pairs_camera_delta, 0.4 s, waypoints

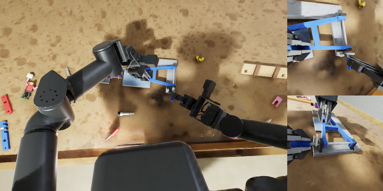R 152 0 840, -56 -35 75, 70 29 65, 16. L 16 -90 865, 47 41 78, -29 91 -30, 12. Camera 848, 0 -31 -95

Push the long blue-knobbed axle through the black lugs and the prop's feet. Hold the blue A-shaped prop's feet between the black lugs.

R: position x=+1 y=-6 z=+2 rotation rx=+0.7 ry=-0.1 rz=+0.1 grip=-16 | L: position x=+0 y=+1 z=+0 rotation rx=+0.6 ry=-0.1 rz=-0.2 grip=-12
